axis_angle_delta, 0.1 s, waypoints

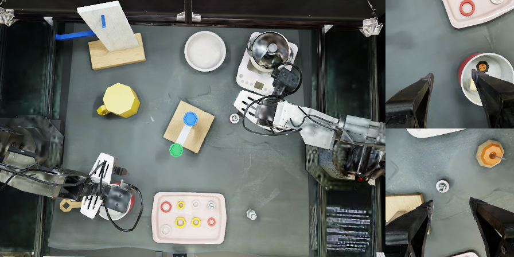R 111 -186 122, 17 3 -99, -45 -89 -11, 48. L -90 166 106, -12 -41 -90, -96 28 0, 53. Camera 3 -17 860, 9 -1 -100, 3 -100 1

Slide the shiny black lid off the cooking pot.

right position: 7.1 -0.2 3.4; rotation: 0.04 0.15 -0.99 19.8; gripper: 4.6
left position: -3.5 3.3 -0.7; rotation: 0.91 -0.31 -0.27 19.0; gripper: 5.2
